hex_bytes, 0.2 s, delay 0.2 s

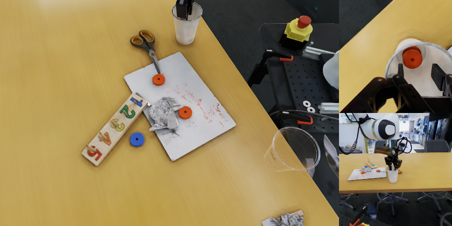R 47 455 562, 0 100 0, -31 0 -95, 45. Camera 544, -1 89 45, 100 1 0

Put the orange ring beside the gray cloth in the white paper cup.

87B9B572A7FF8077C07E9
